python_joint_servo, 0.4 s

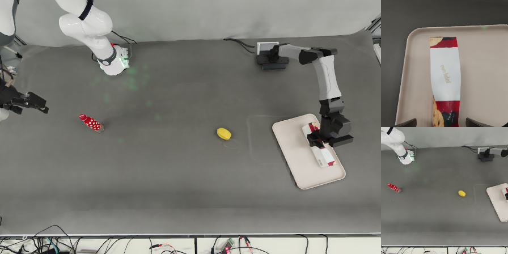R joints 12 138 117 -30 -5 1, 568 138 55, 59 21 -78, 25 -96 -8, 74. Camera 822 -499 1064, -34 -3 -94, 1 100 -4
arm.servo_j([0.212, 2.417, 2.042, -0.524, -0.089, 0.013])
arm.gripper.move(0.074)

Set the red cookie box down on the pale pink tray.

arm.servo_j([0.209, 2.221, 1.966, -0.661, -0.086, 0.007])
